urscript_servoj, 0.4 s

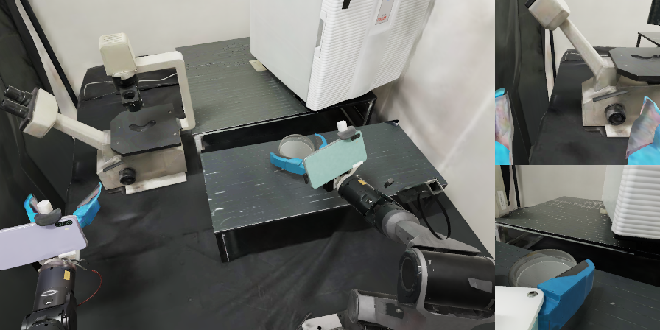R joints -22 71 -22 -54 -48 169, 411 -269 180, 97 16 -18, 17 -98 7, 123. L joints 10 63 -19 10 -36 132, 425 283 203, 100 -4 -8, -4 -100 0, 109. Camera -115 31 776, 63 -20 -75, -31 -95 -1
servoj([-0.3867, 1.2421, -0.3793, -0.9458, -0.8309, 2.9551]) # right
rq_move(26) # right
servoj([0.1817, 1.1012, -0.3358, 0.1744, -0.6319, 2.2988]) # left
rq_move(51) # left

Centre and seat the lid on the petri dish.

servoj([0.1606, 1.1603, -0.3224, 0.3126, -0.5945, 2.1778]) # right
rq_move(25) # right
servoj([0.1841, 1.0996, -0.3434, 0.1354, -0.6482, 2.3246]) # left
